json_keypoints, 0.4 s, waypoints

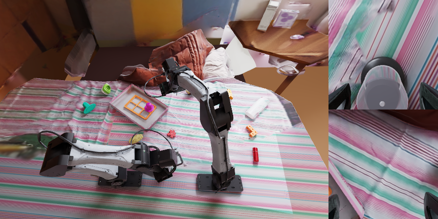R 456 4 118, 41 13 -90, 34 -94 2, 84. L 46 19 55, 14 -33 -94, -92 -39 0, 70. Camera -160 4 842, 56 4 -83, 4 -100 -2
{"right": {"points": [406.9, -11.6, 226.4, 437.9, 52.9, 116.9, 473.8, -45.0, 119.1]}, "left": {"points": [29.7, 58.3, 167.5, 4.5, 1.7, 55.3, 87.6, 36.9, 55.2]}}

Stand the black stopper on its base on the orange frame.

{"right": {"points": [471.8, -159.3, 227.8, 450.6, -82.7, 121.3, 549.0, -140.7, 121.2]}, "left": {"points": [32.2, 59.2, 166.6, 6.9, 2.7, 54.4, 89.7, 37.8, 54.1]}}
